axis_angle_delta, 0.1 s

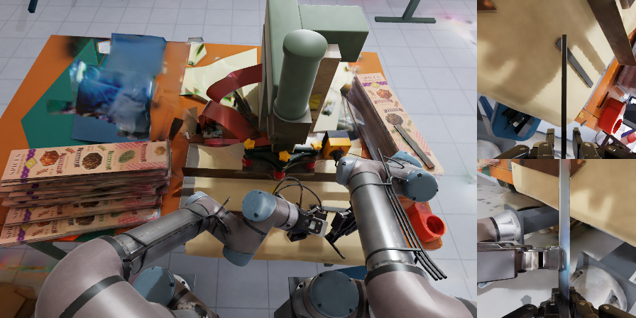R 158 -266 179, -52 60 -60, 8 -67 -74, 13. L 191 -229 167, 9 -67 -74, 52 -60 60, 22. Camera -124 19 1043, 54 0 -84, 2 -100 1

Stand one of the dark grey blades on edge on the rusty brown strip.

right position: 0.0 0.0 0.0; gripper: 0.0
left position: 0.0 0.0 0.0; rotation: 0.66 -0.64 0.40 0.1; gripper: 0.0
